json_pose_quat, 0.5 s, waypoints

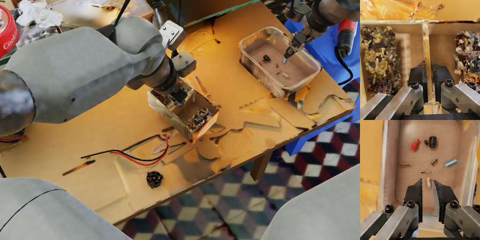R 515 -332 93, 26 7 -96, 26 -97 0, 16. L 506 -11 88, 11 -32 -94, -94 -34 1, 6. Camera 29 231 845, 48 -25 -84, -45 -89 0
{"right": {"position": [0.515, -0.332, 0.093], "rotation": [0.020, -0.982, -0.128, -0.137], "gripper": 0.016}, "left": {"position": [0.506, -0.011, 0.088], "rotation": [0.102, 0.806, -0.567, 0.138], "gripper": 0.006}}

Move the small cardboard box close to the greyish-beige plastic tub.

{"right": {"position": [0.511, -0.336, 0.091], "rotation": [0.018, -0.983, -0.128, -0.131], "gripper": 0.015}, "left": {"position": [0.506, -0.073, 0.083], "rotation": [0.100, 0.805, -0.567, 0.139], "gripper": 0.000}}
